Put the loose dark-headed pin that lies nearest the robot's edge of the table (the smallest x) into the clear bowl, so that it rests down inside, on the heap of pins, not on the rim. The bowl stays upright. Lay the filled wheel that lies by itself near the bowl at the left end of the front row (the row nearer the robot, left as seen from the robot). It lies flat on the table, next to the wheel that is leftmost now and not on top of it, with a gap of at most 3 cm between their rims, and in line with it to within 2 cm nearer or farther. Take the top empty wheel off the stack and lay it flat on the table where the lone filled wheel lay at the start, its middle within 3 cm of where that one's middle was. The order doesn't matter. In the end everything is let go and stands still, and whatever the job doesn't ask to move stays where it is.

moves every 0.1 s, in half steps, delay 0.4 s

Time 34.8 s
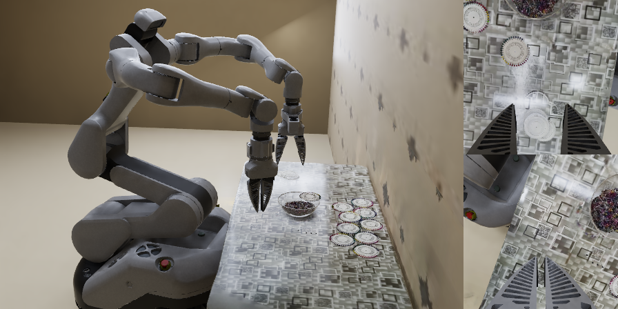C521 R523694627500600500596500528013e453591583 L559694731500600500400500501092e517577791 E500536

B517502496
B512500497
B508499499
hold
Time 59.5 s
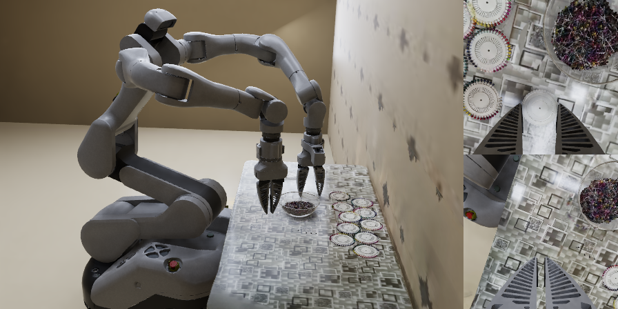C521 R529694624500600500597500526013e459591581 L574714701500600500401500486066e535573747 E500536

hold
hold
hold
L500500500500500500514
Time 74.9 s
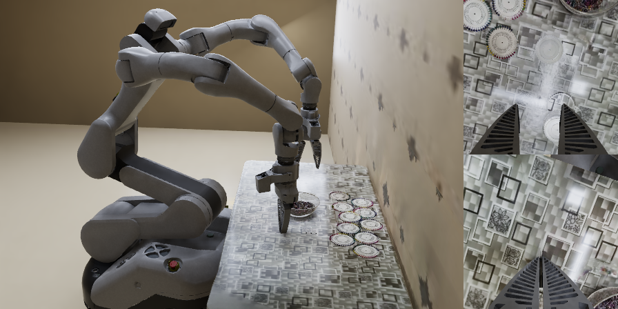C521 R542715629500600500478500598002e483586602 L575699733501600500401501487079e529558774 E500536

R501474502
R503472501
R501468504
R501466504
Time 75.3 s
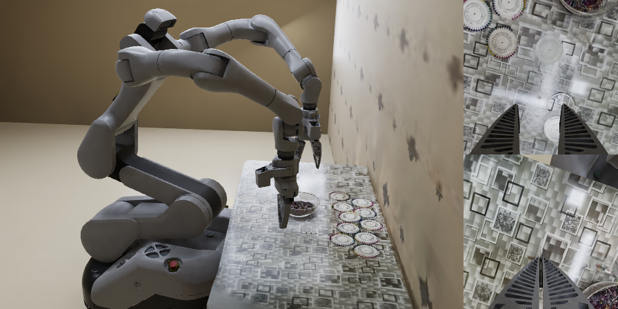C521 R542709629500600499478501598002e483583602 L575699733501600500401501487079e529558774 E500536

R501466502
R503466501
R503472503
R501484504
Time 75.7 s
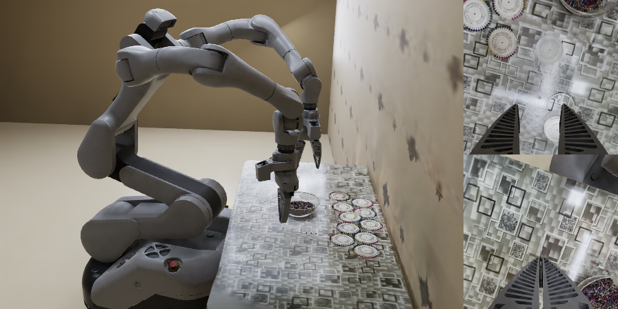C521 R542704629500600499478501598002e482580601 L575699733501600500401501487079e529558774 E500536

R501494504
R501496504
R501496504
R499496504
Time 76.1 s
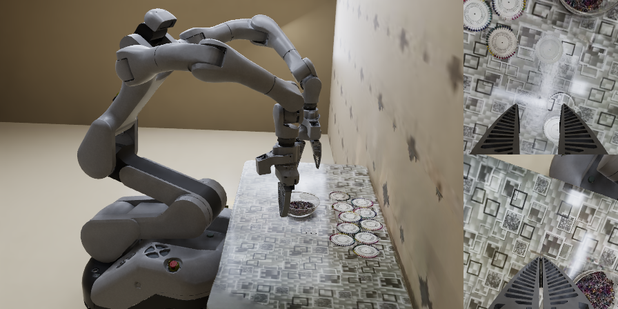C521 R542699628500600499478501598002e482577601 L575699733501600500401501487079e529558774 E500536

R499496504
hold
hold
hold
hold
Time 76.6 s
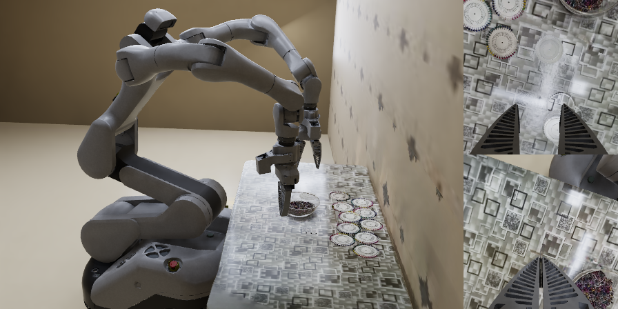C521 R542699629500600499478501598002e482577601 L575699733501600500401501487079e529558774 E500536

R506500511
R512502521
R514504527
R512504528
R512504528
R512504528
R508504523
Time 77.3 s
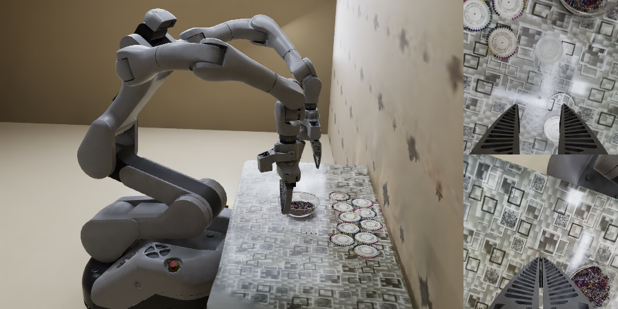C521 R544698631500600500478500598002e483577602 L575699733501600500401501487079e529558774 E500536

R508504523
R511506524
R512506528
R510504528e514498527
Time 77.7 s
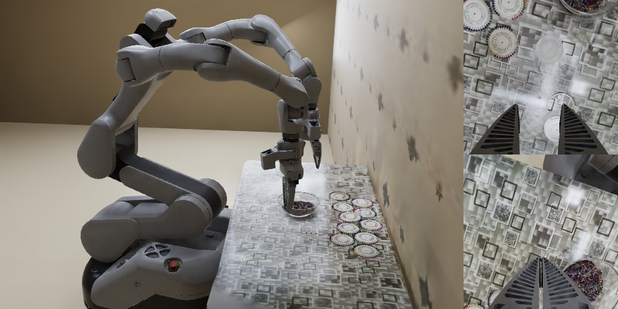C521 R546698636500600500478500598002e486578607 L575699733501600500401501487079e529558774 E500536

R510504528e515498529
R518502525
R516502520
R508506521
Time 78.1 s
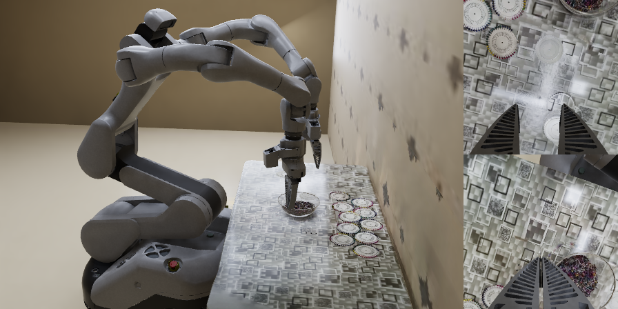C521 R548698641500600500478500598002e488579611 L575699733501600500401501487079e529558774 E500536

R510506526
R511504530
R511504530
R511506526
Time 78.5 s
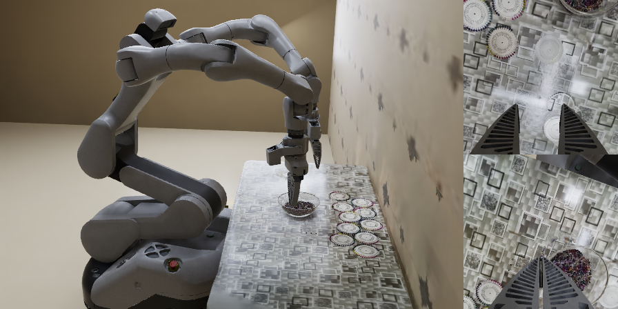C521 R552698646500600500478501598002e491579616 L575699733501600500401501487079e529558774 E500536

R509506524
R507506525e508502529
R504504518e506496521
R509500514
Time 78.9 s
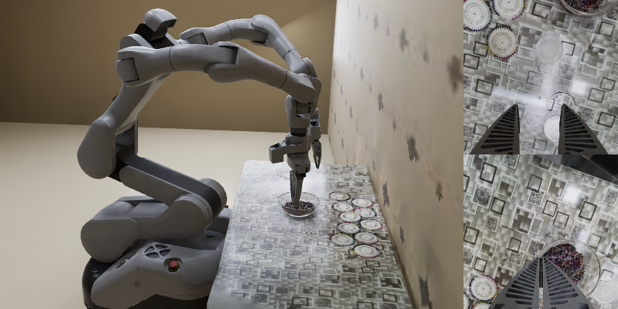C521 R555698651500600499478501598002e493581621 L575699733501600500401501487079e529558774 E500536

R511500513
R505504515
R503506514
R502506512
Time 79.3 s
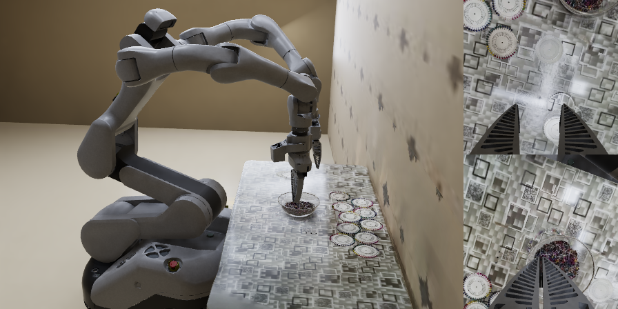C521 R556698655500600500478500598002e494583626 L575699733501600500401501487079e529558774 E500536

R502506512
R502504512
R502504512
R502504512
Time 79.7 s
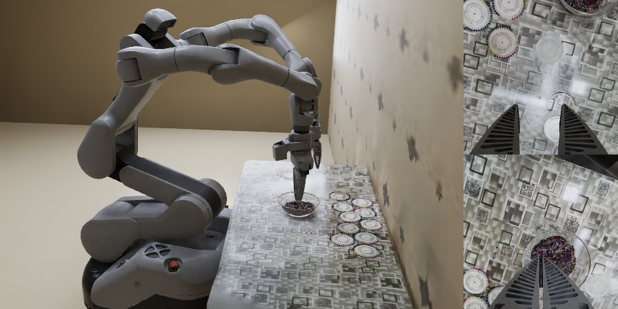C521 R558698657500600500478501598002e495584629 L575699733501600500401501487079e529558774 E500536

R502504510
R502504510
R501504508
R500506506
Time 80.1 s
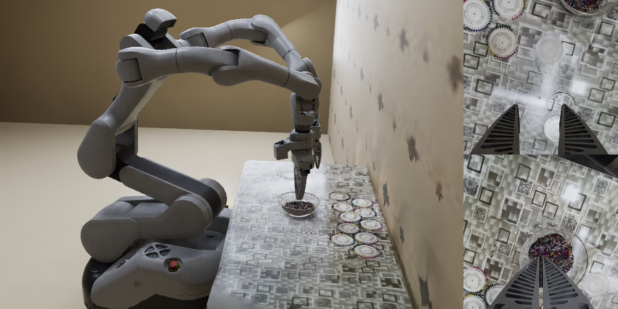C521 R559698659500600500478501598002e495586632 L575699733501600500401501487079e529558774 E500536

R502504506
R502504506
R502504506
R502504506
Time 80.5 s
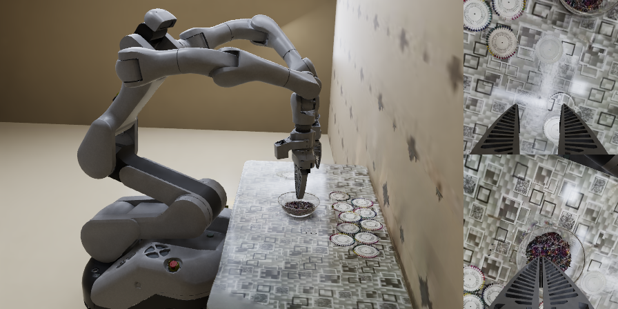C521 R559698661500600500478500598002e495587634 L575699733501600500401501487079e529558774 E500536

R501504504
R499506504
R499504504
R502504506
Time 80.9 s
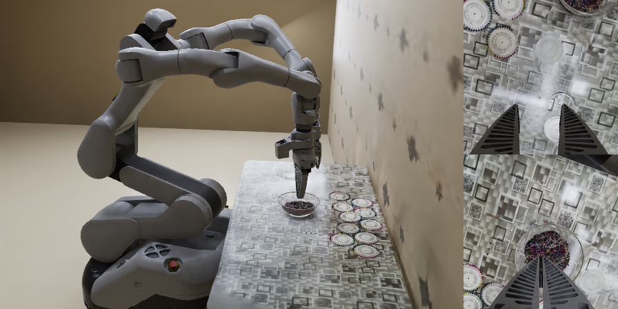C521 R560698662500600500478500598002e496588635 L575699733501600500401501487079e529558774 E500536

R502504506
R499506503
R500504500
R499504498
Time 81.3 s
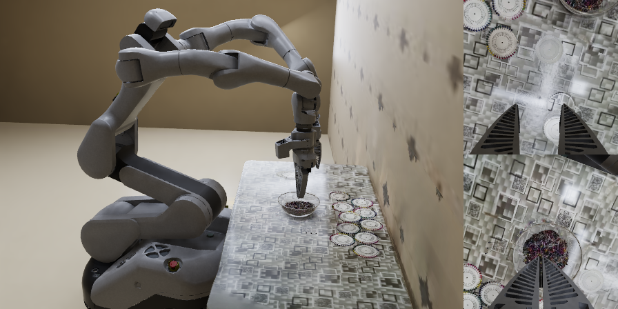C521 R560698663500600500478500598002e496589637 L575699733501600500401501487079e529558774 E500536

R497504499
R499504498
R504502499
hold
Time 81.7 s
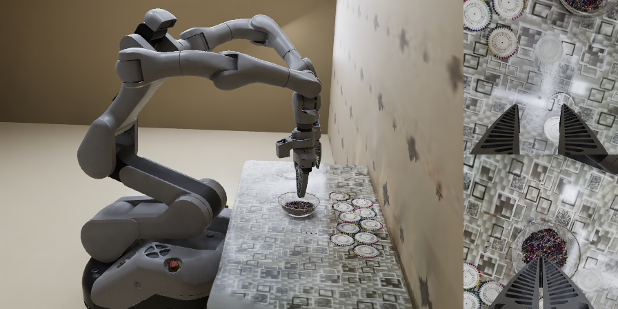C521 R560698664500600500478500598002e496590639 L575699733501600500401501487079e529558774 E500536

hold
hold
hold
R500508500
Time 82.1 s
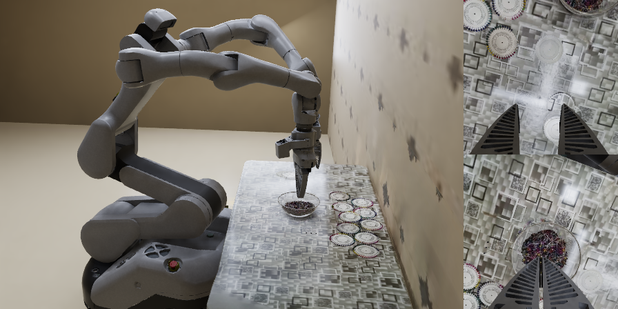C521 R560699663500600500478500598002e496591639 L575699733501600500401501487079e529558774 E500536

R500514500
R500516500
R500514500
R501514502
R501512502
R499512503
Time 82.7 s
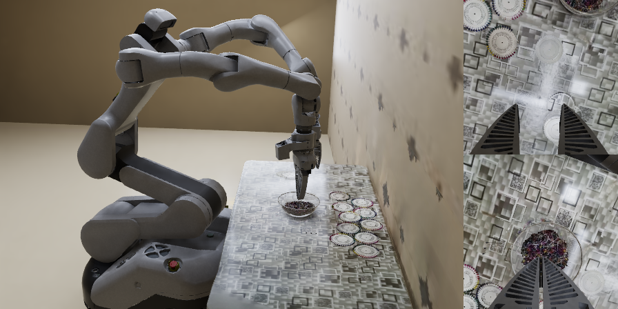C521 R560701663500600500478500598002e495592639 L575699733501600500401501487079e529558774 E500536

R500510500
R500510500
R500508500
R502506499
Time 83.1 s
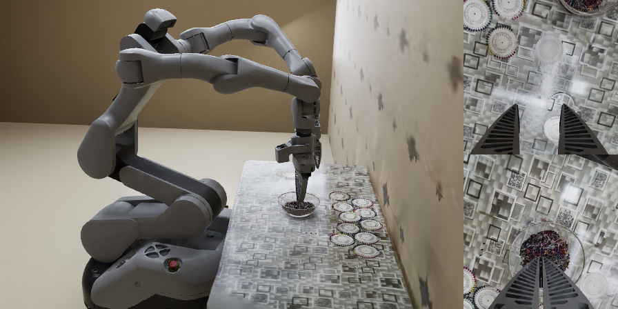C521 R560703663500600500478500598002e495594640 L575699733501600500401501487079e529558774 E500536

R502506499
R498506501
R496506501
R498506501
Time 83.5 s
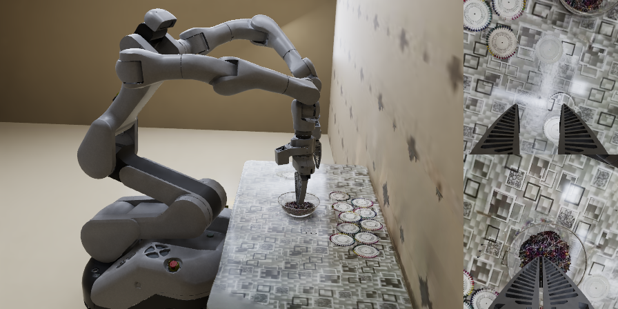C521 R560705663500600500478500598002e495595640 L575699733501600500401501487079e529558774 E500536

R498506501
R496506499
R496506499
R497504499
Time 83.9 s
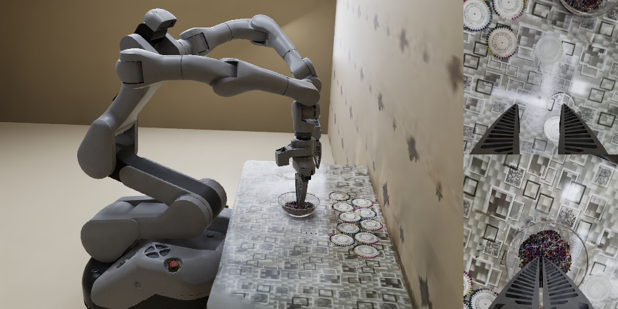C521 R560706663500600500478500598002e495596641 L575699733501600500401501487079e529558774 E500536

R497504499
R496506499
R496506499
R497504499
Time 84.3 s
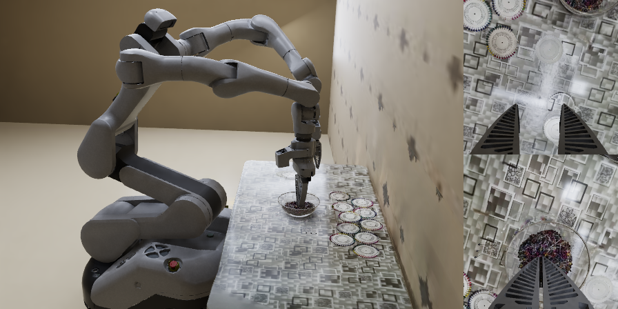C521 R560707663501600500478500598002e495598641 L575699733501600500401501487079e529558774 E500536

hold
R496500499
R496500499
R496500499
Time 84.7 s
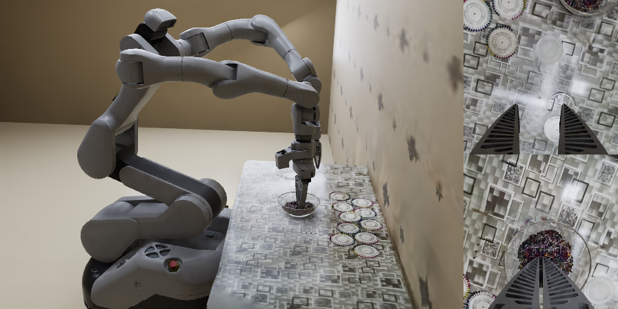C521 R561708663501600500478500598002e495598642 L575699733501600500401501487079e529558774 E500536

hold
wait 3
R501500502500500500527
R501500502500500500527
R500500500500500500515
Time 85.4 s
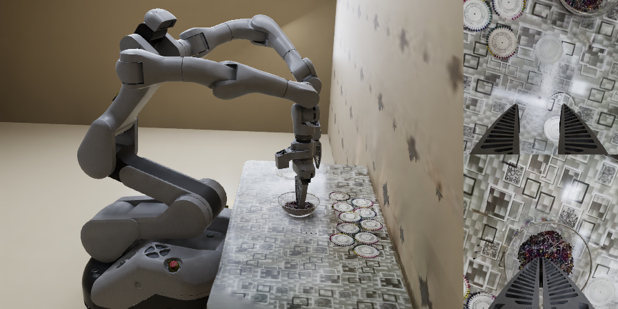C521 R560708663500600500478500598002e495599642 L575699733501600500401501487079e529558774 E500536

hold
hold
hold
hold
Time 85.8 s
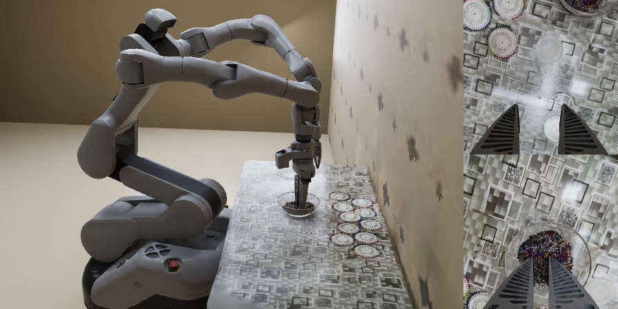C521 R560708663500600500478501598026e495599643 L575699733501600500401501487079e529558774 E500536

R502488499
R502476499
R503468503
R507468502
R506472500
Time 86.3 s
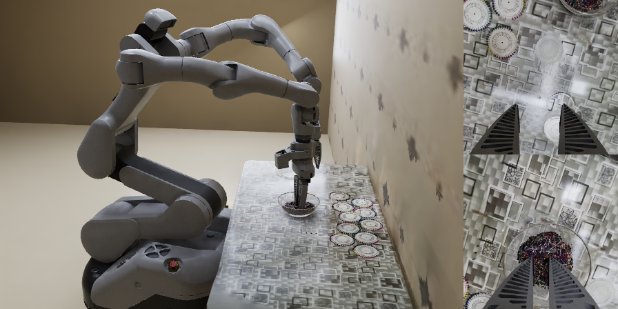C521 R559708663500600499478501598027e495598642 L575699733501600500401501487079e529558774 E500536

R503472501
R503470501
R503468501
R501468502
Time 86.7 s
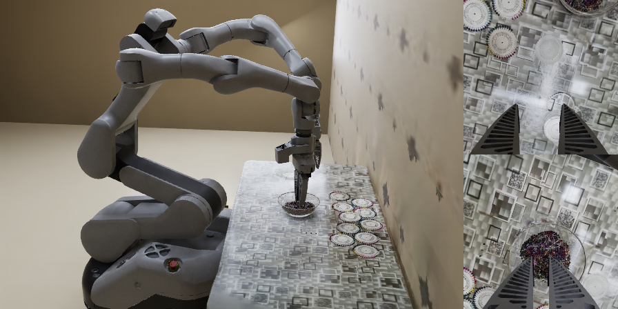C521 R560703663500600499478501598027e495593640 L575699733501600500401501487079e529558774 E500536

R501474502
R499486503
R498494501
hold
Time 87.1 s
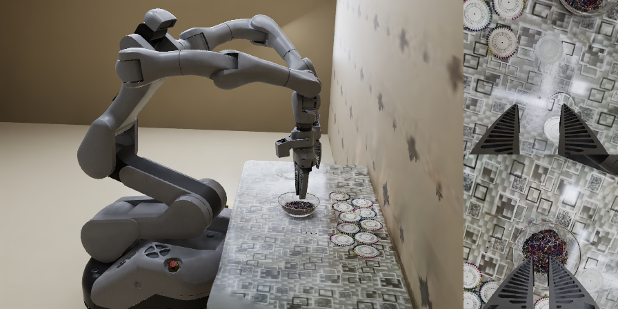C521 R560697663500600499478501598027e496589638 L575699733501600500401501487079e529558774 E500536

hold
R499498504
R499498504
hold
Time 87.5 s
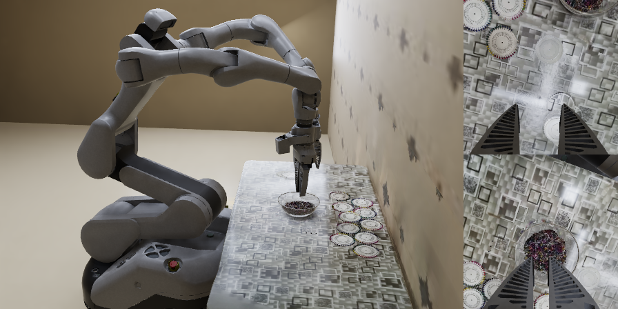C521 R560695663500600499478501598027e496587637 L575699733501600500401501487079e529558774 E500536

hold
hold
hold
hold
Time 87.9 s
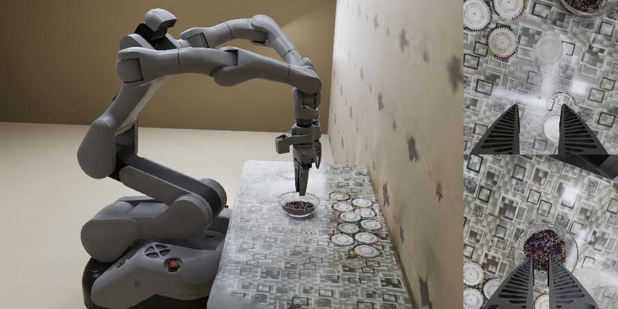C521 R560695663500600499478501598027e496587637 L575699733501600500401501487079e529558774 E500536

hold
hold
hold
hold
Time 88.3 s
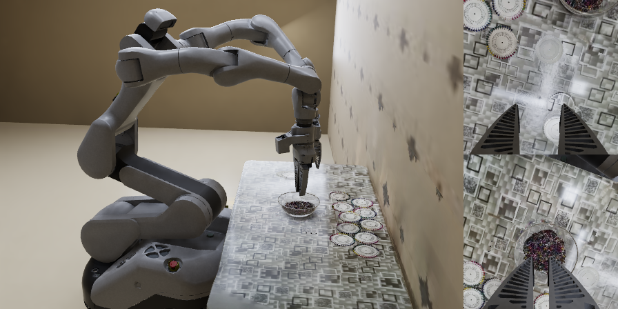C521 R560694663500600499478501598027e496587637 L575699733501600500401501487079e529558774 E500536

hold
hold
hold
hold
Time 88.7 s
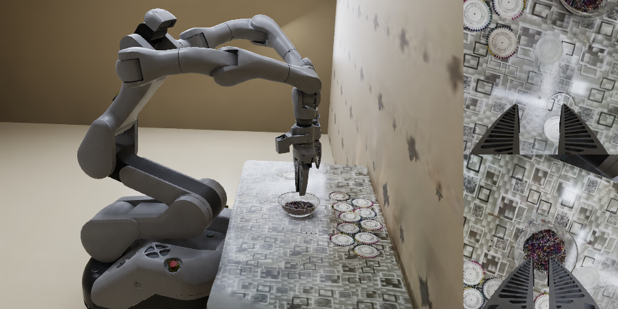C521 R560694663500600499478501598027e496587637 L575699733501600500401501487079e529558774 E500536

done
